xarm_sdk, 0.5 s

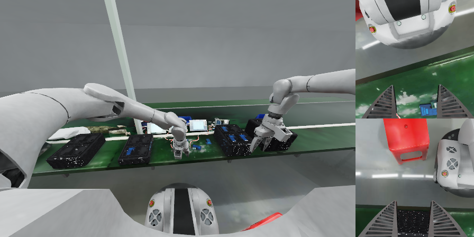R 222 -490 168, 0 0 -100, -12 99 0, 66. L 289 -6 50, 32 -7 -95, 20 98 0, 85. Base. Camera -239 25 654, 88 -1 -48, -1 -100 0
right.set_servo_cartesian([222.3, -489.9, 168.2, 179.8, -0.1, -173.1])
right.set_gripper_position(470)
left.set_servo_cartesian([289.5, -6.3, 49.8, -179.9, 19.0, 168.2])
left.set_gripper_position(602)
base.move(0.0, 0.0, 0.0)

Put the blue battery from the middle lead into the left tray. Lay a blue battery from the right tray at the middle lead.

right.set_servo_cartesian([222.2, -489.8, 168.1, 179.8, -0.2, -173.1])
right.set_gripper_position(465)
left.set_servo_cartesian([289.3, -6.3, 49.8, -179.9, 18.9, 168.2])
left.set_gripper_position(603)
base.move(24.9, -0.8, -0.4)
